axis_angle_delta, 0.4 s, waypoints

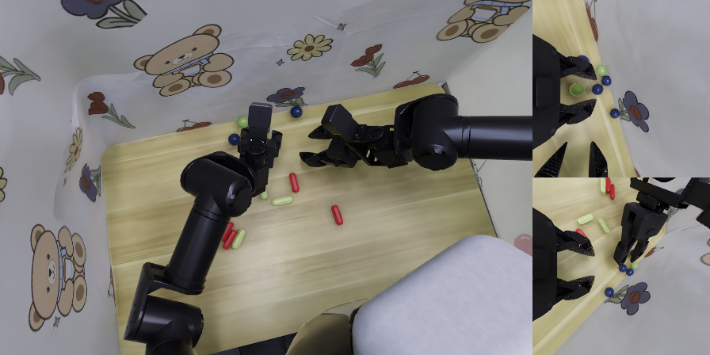R 449 -43 74, 39 47 -79, 77 -64 0, 48. L 518 58 54, 61 -22 -76, -35 -94 0, 47. Camera 197 125 956, 21 -5 -98, -22 -97 0

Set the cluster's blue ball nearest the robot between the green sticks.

right position: 0.0 0.0 0.0; gripper: 4.9
left position: 1.3 -0.4 -2.0; gripper: 4.8
